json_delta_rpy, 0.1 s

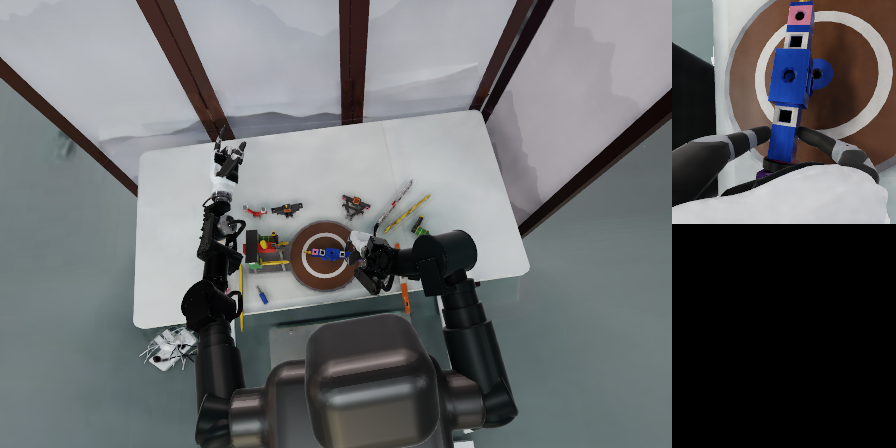R 391 -23 73, -21 52 -83, 96 -3 -27, 20, tips -29 133 183, -35 169 191, -34 130 137, -57 133 135, -75 133 133. L 678 258 292, 57 -42 71, 79 52 -32, 92, tips 55 103 187, 57 208 184, 48 129 136, 70 130 131, 89 132 128. Camera 40 19 1244, 36 -2 -93, -8 -100 -2

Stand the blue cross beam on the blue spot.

{"right": {"position": {"x": 2.2, "y": 1.8, "z": -1.5}, "rotation": {"roll": 0.0, "pitch": -0.1, "yaw": -0.9}, "grip": 0.00}}
